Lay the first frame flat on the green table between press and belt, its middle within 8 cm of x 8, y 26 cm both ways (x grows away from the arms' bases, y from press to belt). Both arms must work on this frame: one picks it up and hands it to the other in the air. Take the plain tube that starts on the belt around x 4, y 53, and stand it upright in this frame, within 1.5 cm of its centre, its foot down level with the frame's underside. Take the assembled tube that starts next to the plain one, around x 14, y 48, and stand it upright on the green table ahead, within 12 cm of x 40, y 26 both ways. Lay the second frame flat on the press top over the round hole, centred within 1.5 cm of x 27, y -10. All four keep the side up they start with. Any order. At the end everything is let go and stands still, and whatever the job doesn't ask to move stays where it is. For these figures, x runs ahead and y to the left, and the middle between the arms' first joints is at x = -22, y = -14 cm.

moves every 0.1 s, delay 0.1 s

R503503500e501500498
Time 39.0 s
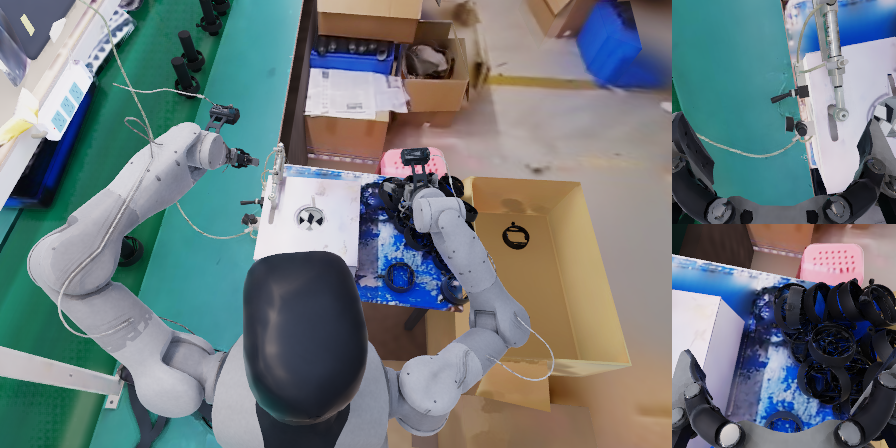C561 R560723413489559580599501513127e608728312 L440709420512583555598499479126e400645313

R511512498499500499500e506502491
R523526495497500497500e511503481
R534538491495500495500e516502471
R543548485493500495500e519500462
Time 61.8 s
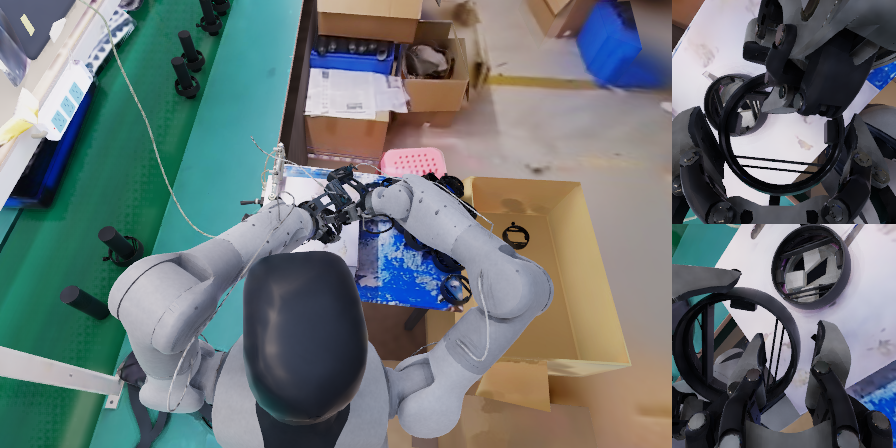C561 R504730385430569518561544566025e583656308 L505726379540579548560517422107e447630291

L501499501500500499467
L500499501500500499467
hold
hold
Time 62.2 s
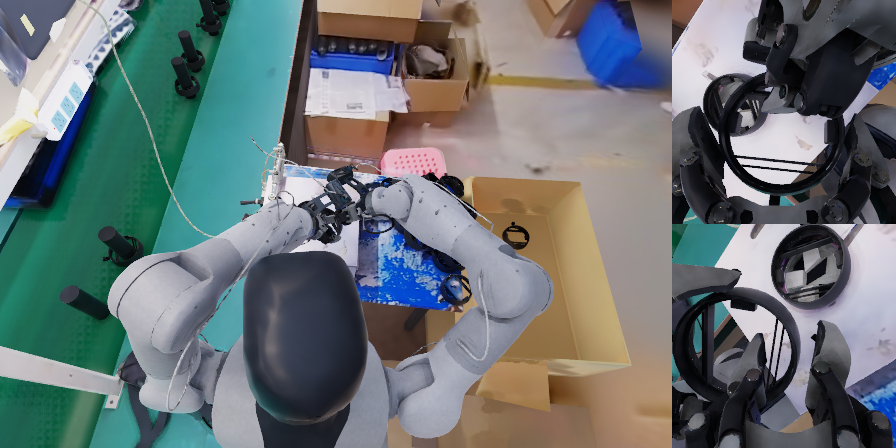C561 R504730385430570518561544566025e583656308 L505726379540579547560517422107e447630292

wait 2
R500500499500499500517
R500500499500499500518
R500500500500500500515
hold
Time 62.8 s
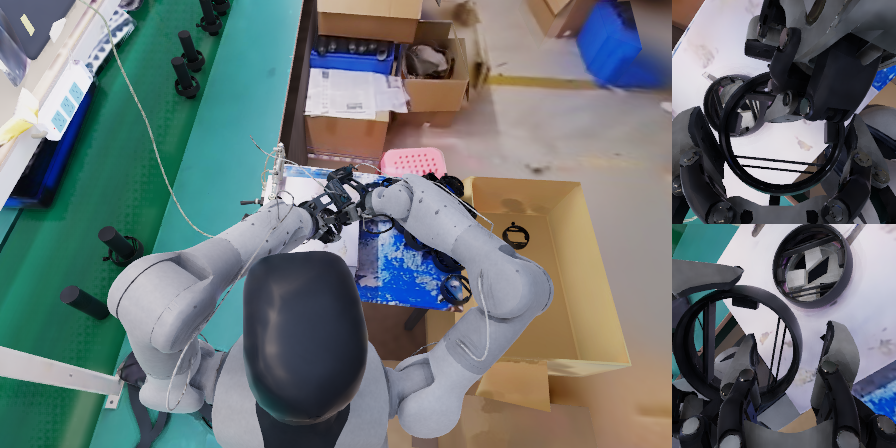C561 R504730384430570517560544567039e583656308 L505726379540578547560517422107e447630292

hold
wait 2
R504494501
R507488501
R514481502
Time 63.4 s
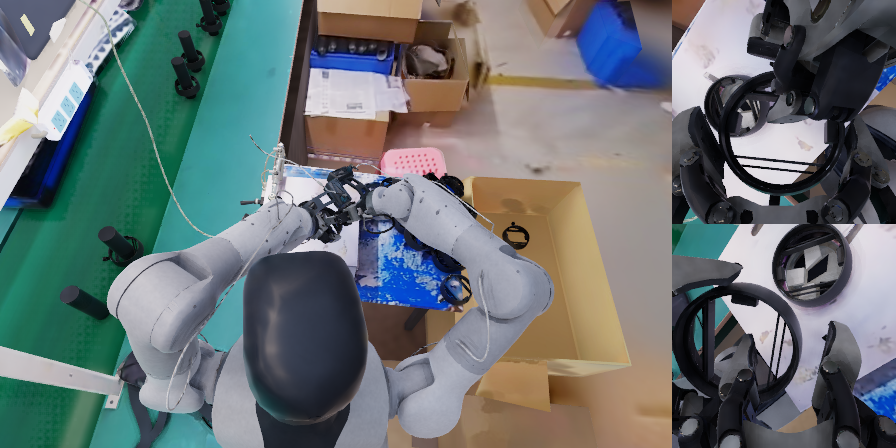C561 R504730384431570517561544566041e583656308 L505725379540578548560517422107e447630292

R518478502
R528481501501501500540 L489502499499497501490
R536485499500501500540 L477502498497494500490
R544490497500501500540 L461502497496491500490
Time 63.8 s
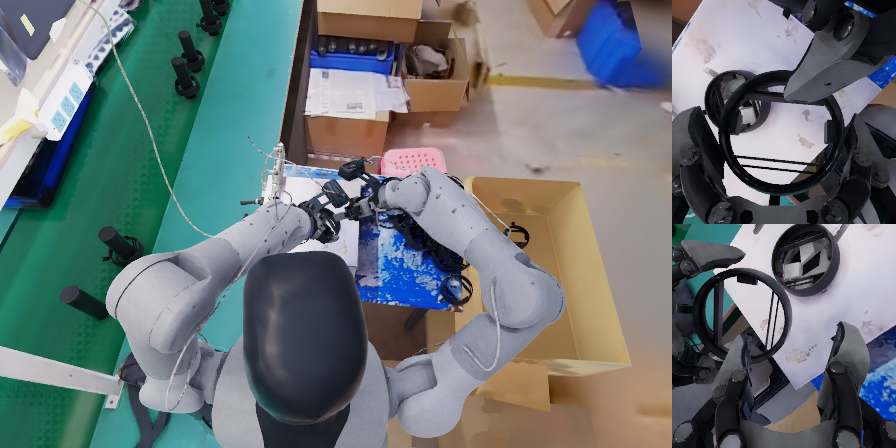C561 R513723384431570517560544567063e588655303 L502726379538579548562516423107e446630291

R548493496501501500540 L452503497495489500490
R548495495501501500540 L446504497494488500490
R546495495500501501527 L444503497494487500490
R538496497500501500512 L442504496494486500490
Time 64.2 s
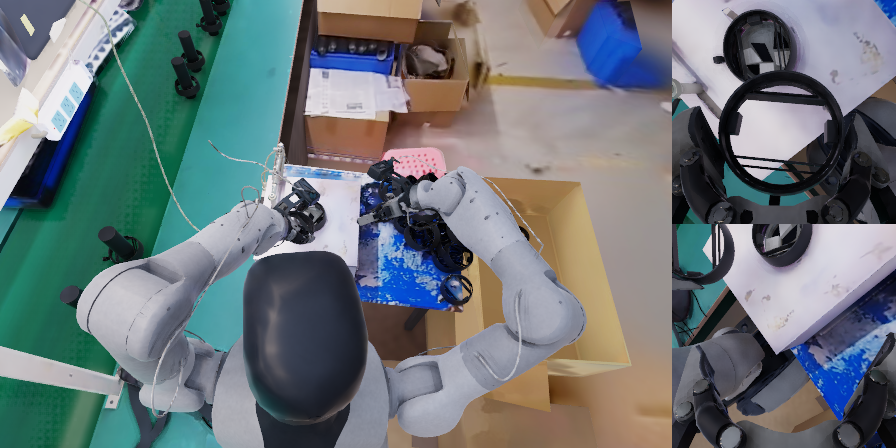C561 R530720382430570517560544567119e596658297 L483727378531583547573510433107e439628288

R531497498 L443505496494486500490
R517498499 L443507496493486500490
R507499501 L444509497493485500490
R502500501 L444512497493484500490
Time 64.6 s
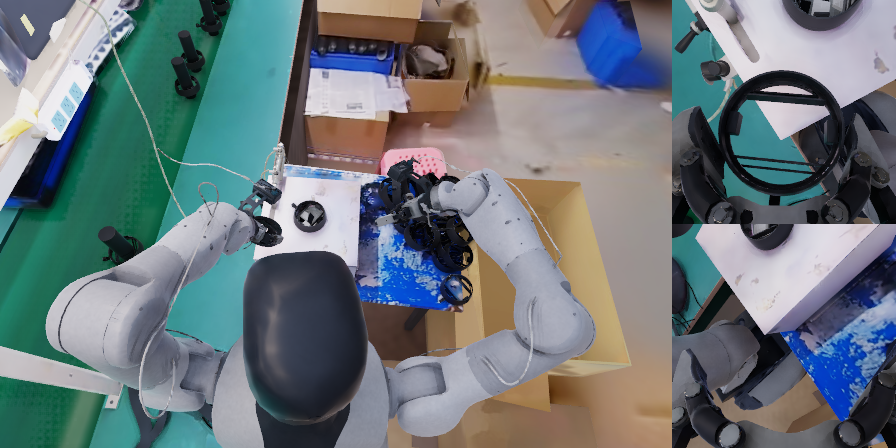C561 R540719381431570517560544567125e600660294 L463730376523586545584506446107e432627284

R502500501 L444514497492483500490
L444515497492483500490
L444515498493483500490
L445518498495484500490
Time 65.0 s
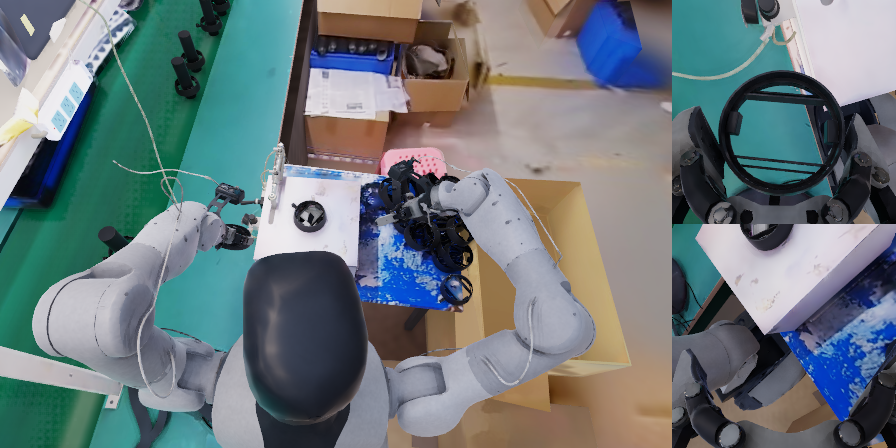C561 R540719381431570517561544567125e600660294 L438736374513591538595500469107e427628287

L446520498496484500490
L449525496499484499490
L451528496502484499490
L452533492502485500490
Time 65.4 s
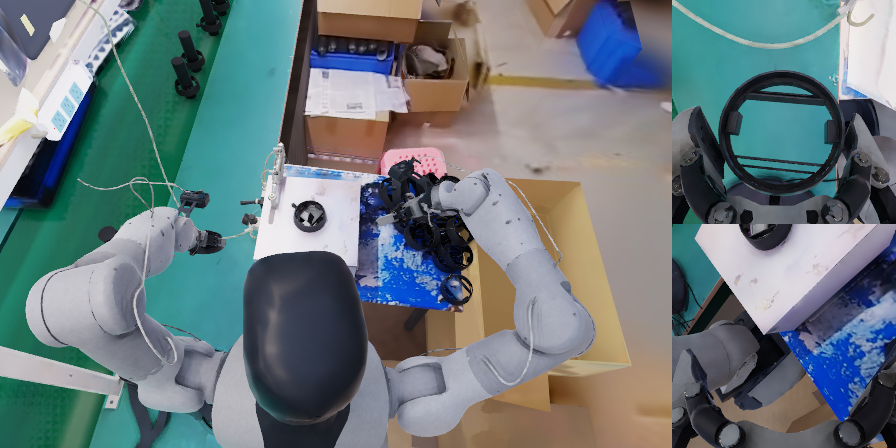C561 R540719381431570517561544566125e600660294 L416744373505592538600499490107e422629292

L453534492503485500490
L457535491504486499490
L460536491503487499490
L469538493502488500490
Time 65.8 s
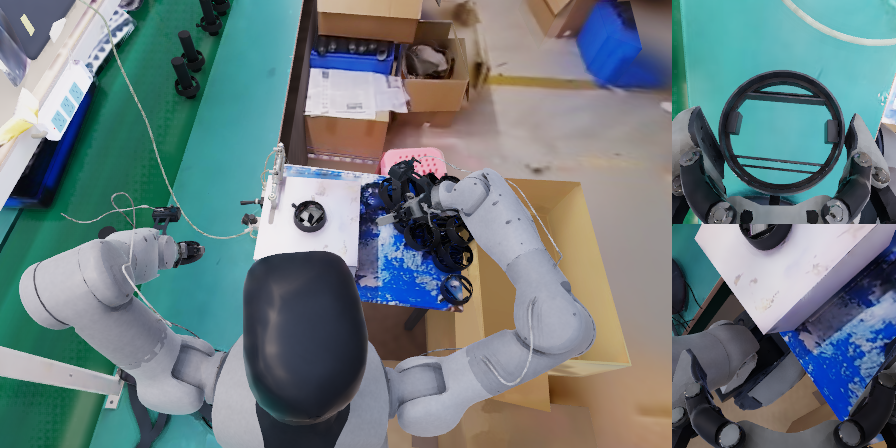C561 R540719381431570517561544566125e600660294 L398757371497590544599499511107e414634300

L477538496503490501490
L488538498503492500490
L494538499502494500490
L499531500501496500490
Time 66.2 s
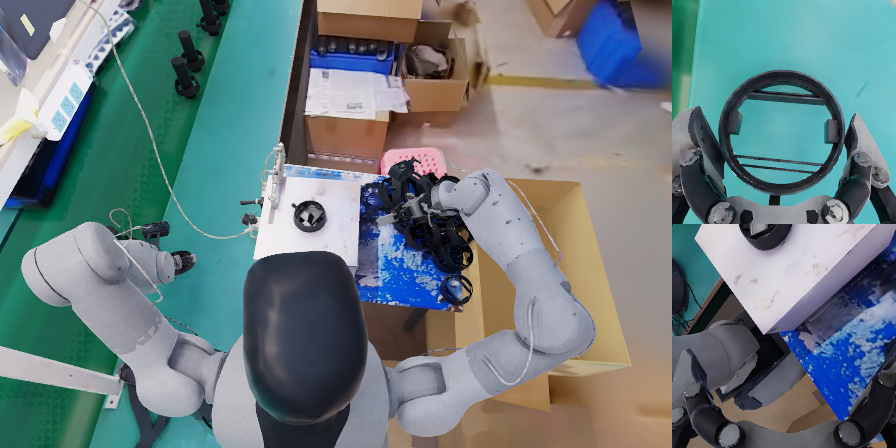C561 R540719381431570517561544566125e600660294 L389769369489587548597499523107e406641310

L500525500501497500490
L501513501
L501505500
L501499502
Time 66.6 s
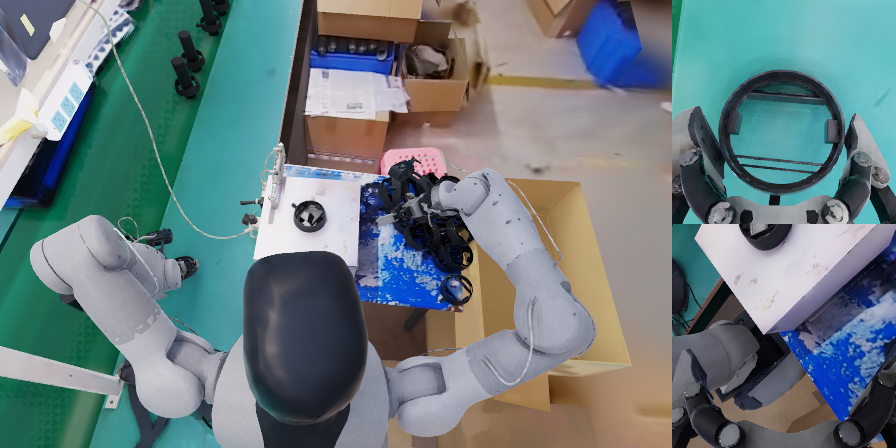C561 R540719381431570517561544566125e600660294 L388779369487587548596499528107e401648317

L501499502
L501499501
L501499501
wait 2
L501502500
L501504499
L501507497
L501508497
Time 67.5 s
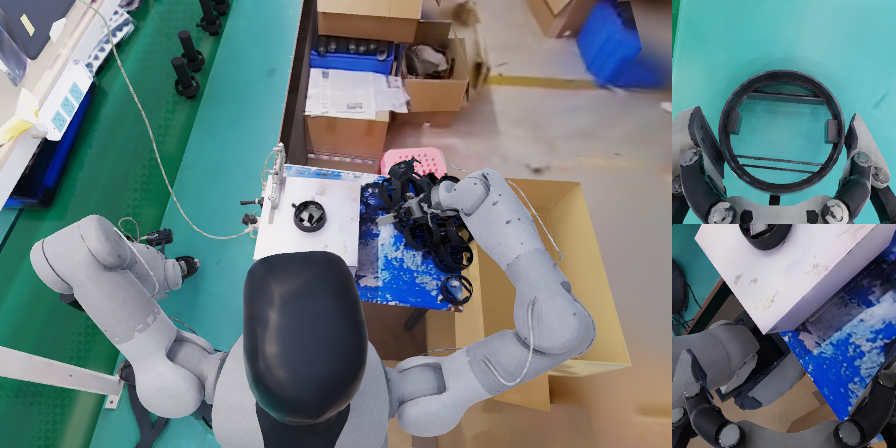C561 R540719381431570517561544566125e600660294 L388780370487586549596499528107e401648318

L501509497
L500509497
L500510496
L500510494
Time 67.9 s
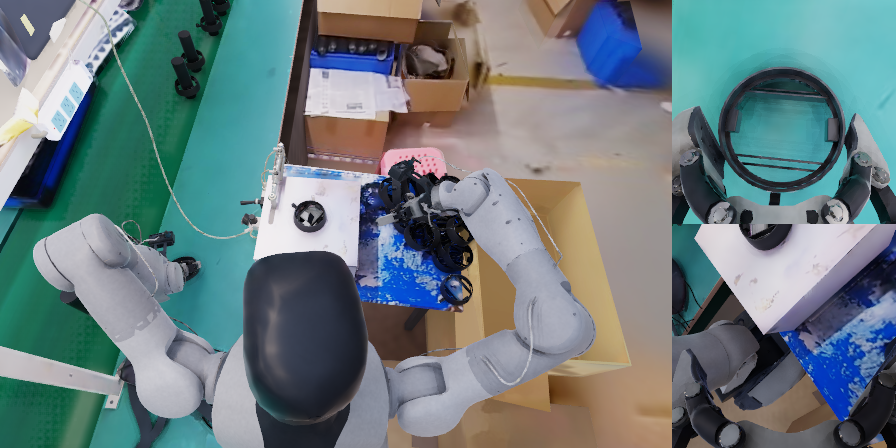C561 R540719381431570517561544566125e600660294 L389783369487586550596499528107e399651320

L500508495
L500508496
L500508497
L500506497
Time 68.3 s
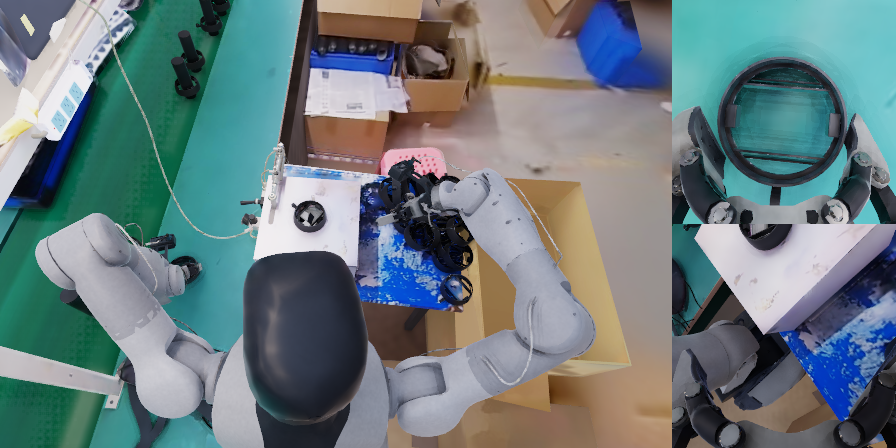C561 R540719381431570517561544566125e600660294 L389785368487586549596499528107e398653321

L500505497
L500504498
L500503498499500500521
L499502499499500500521
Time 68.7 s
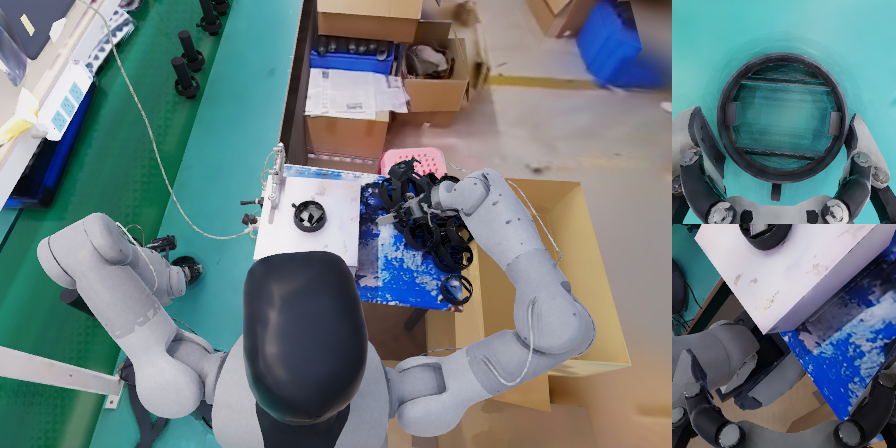C561 R540719381431570517561544566125e600660294 L389787368487586549596499528107e398654322

L499502499499500500518
hold
hold
hold
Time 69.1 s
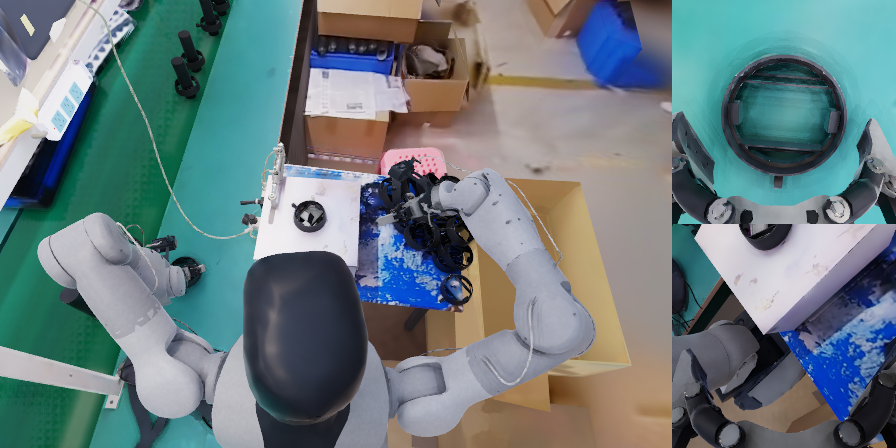C561 R540719381431570517561544566125e600660294 L389787368487587548596499528126e398654322

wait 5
L501491499
L501481497
L497469495500496499460
L493462494499493499460
L488456493498490499470
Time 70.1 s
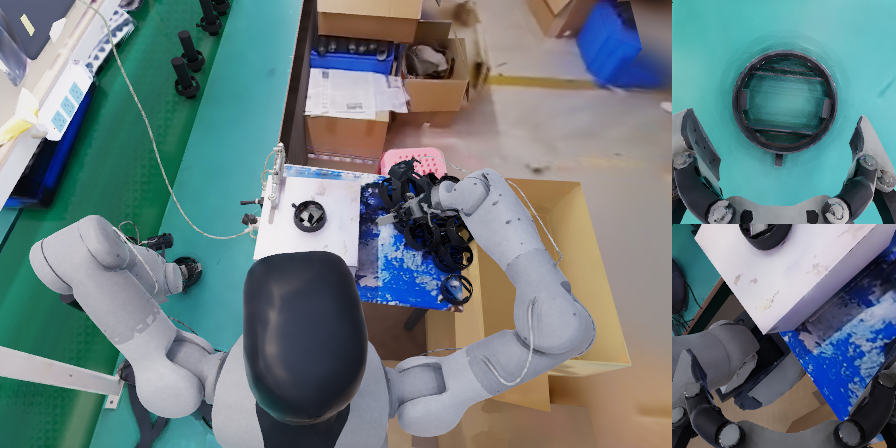C561 R540719381431570517561544566125e600660294 L389781366487587547596498530115e400649318

L485454492497487499490
L481453491497484498500
L480453491496483498500
L477454491497482499500
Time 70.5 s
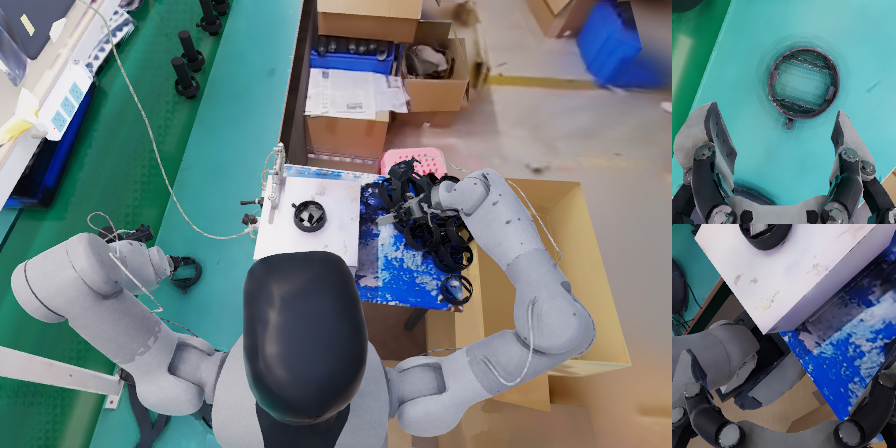C561 R540719381431570517561544566125e600660294 L383762361482591537587497549086e409635301

L475456492498483500500
L469466487500483502500
L463473484503483504500
L457484478504484506500
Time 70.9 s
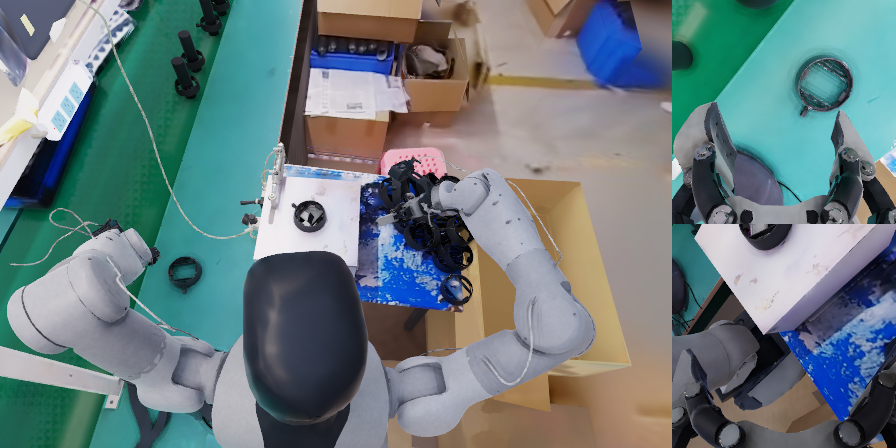C561 R540719381431570517561544566125e600660294 L373748356474592529573499568086e416630291

L452491476506484508500
L451496472506483508500
L452497471506483508500
L453497472506484508500
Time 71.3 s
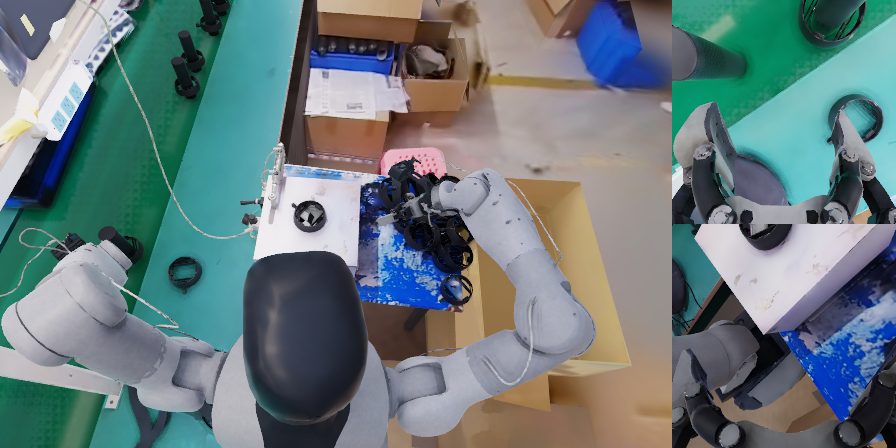C561 R540719381431570517561544566125e600660294 L356744347459587529558500581086e416629287

L456498473505485508500
L464499477504488506500
L471499482503491505500
L484499490502495502500
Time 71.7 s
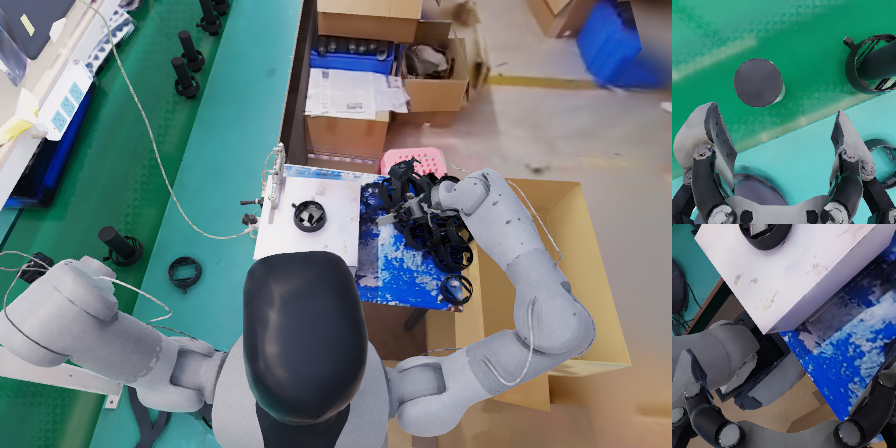C561 R540719381431570517561544566125e600660294 L338742336444578526540499592086e412631288

L495500495
hold
hold
hold
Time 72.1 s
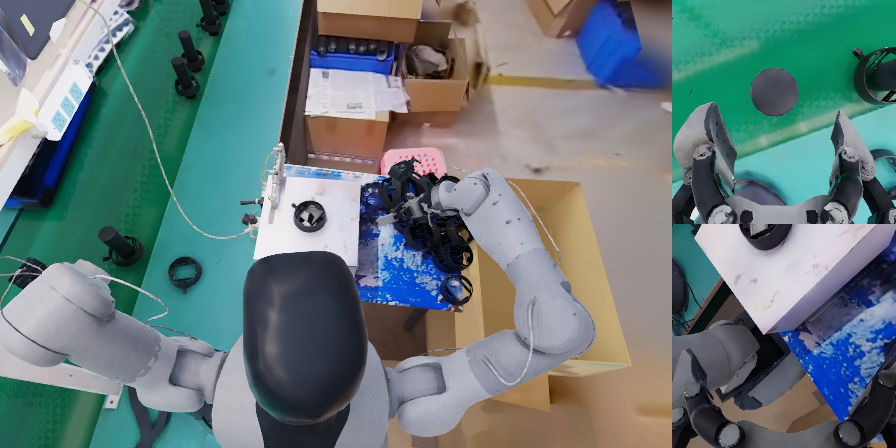C561 R540719381431570517561544566125e600660294 L335742335442578525538499593086e411631288

L495505499
L491511499
L487518499
L487520500
L492515500
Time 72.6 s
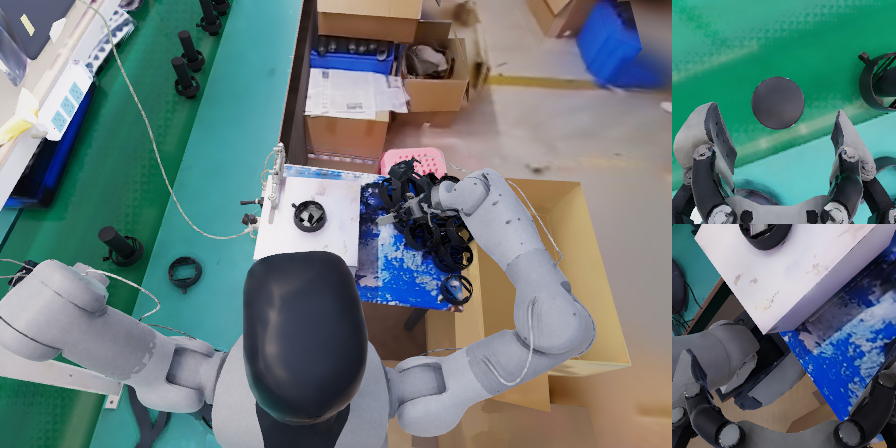C561 R540719381431570517561544566125e600660294 L332746335442578525538498593086e407633290

L494513500
L495512502
L496512502
L497510502
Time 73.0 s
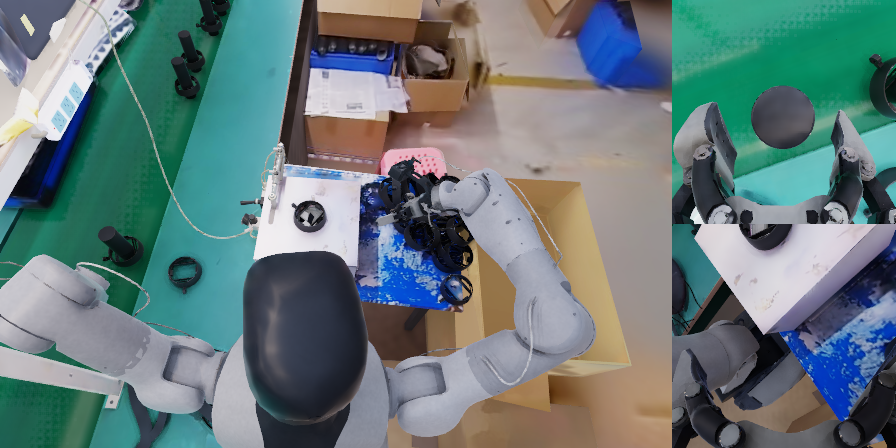C561 R540719381431570517561544566125e600660294 L329752335442578525537498593086e401636293

L497507501
L498506501
L498505502
L498506502
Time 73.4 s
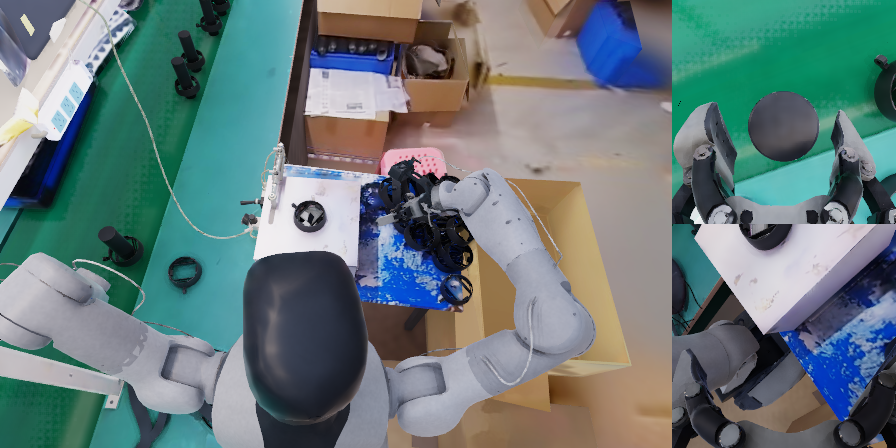C561 R540719381431570517561544566125e600660294 L328755335442578525537498593086e398638294

L498506502
L498505501
L499503501500500500460
L499501501500500501460
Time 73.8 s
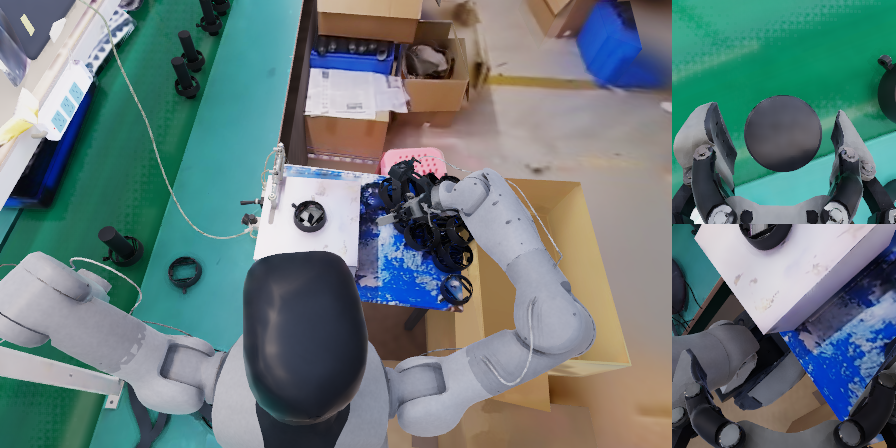C561 R540719381431570517561544566125e600660294 L328757335442578525537498593080e396639295

L500500501500500501460
L501500500500500500473
L501500500500500500475
L500500500500500500475
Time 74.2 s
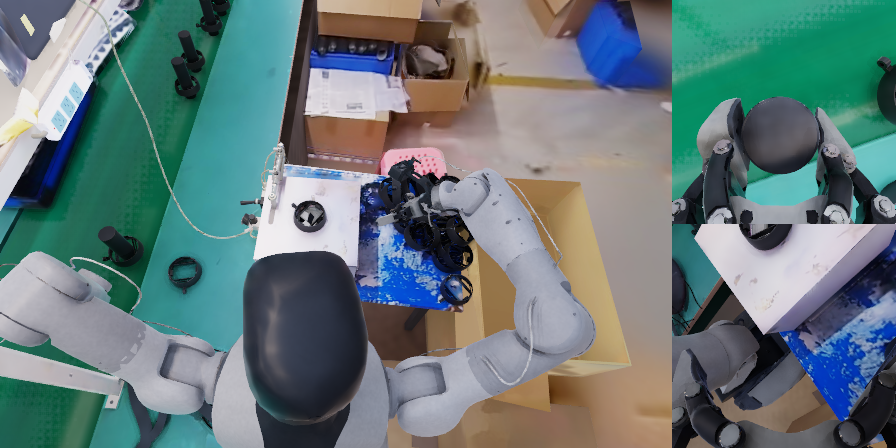C561 R540719381431570517561544566125e600660294 L327757336442577525538498593054e396639296

L500500500500500500475
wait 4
L500491500
L500481500
L501469502
L504464504500500501490
